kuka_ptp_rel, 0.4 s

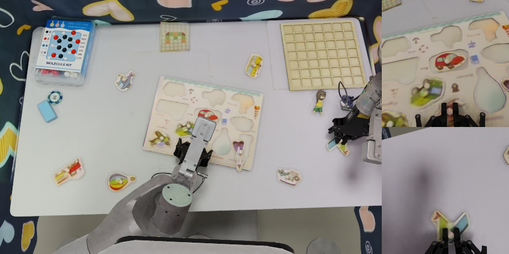R joints 89 52 -127 -72 -14 -61 48, 340 -371 18, -33 7 -94, 21 98 0, 9. L joints 3 20 53 -121 -47 47 60, 322 11 22, 67 -18 -72, -34 -94 -8, 9. Camera 135 13 839, 28 1 -96, 1 -100 -1

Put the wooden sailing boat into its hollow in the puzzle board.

R: PTP_REL {A1 5.11, A2 1.07, A3 -2.46, A4 -3.15, A5 7.87, A6 2.23, A7 6.03}
R: GRIP(0.0)
L: PTP_REL {A1 0.12, A2 -1.21, A3 -0.70, A4 -0.81, A5 -1.25, A6 2.27, A7 2.08}
L: GRIP(22.2)
